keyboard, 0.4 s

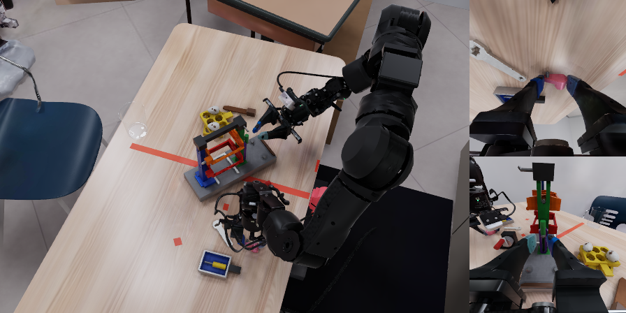R 66 1036 743, -85 2 -53, -53 -2 85, 18. L 46 1133 468, -1 98 -18, 99 -1 -14, 36. Camera 1151, 0 84 54, 100 0 0

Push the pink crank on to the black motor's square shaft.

R> d7 f2 s17 i3 l5 z7 L> a9 r23 w9 i6 q10 l3 x36
